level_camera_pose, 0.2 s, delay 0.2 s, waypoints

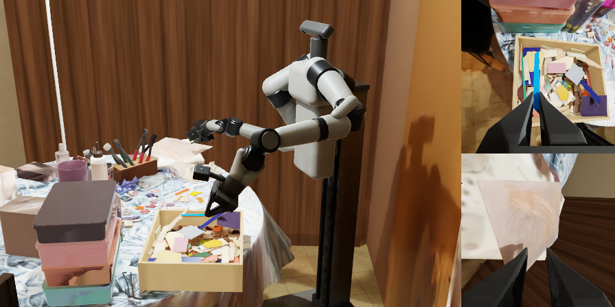R -173 744 2225, -67 60 44, -50 -80 34, 27. L -58 637 1283, -59 79 15, 4 -16 99, 8. Camera 856, 0 34 94, 100 0 0
R457686806433560544450420534027 L485659571441579515504484599008

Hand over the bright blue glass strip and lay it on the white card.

R446678801417555509446417514027 L478663596448579532532483593002
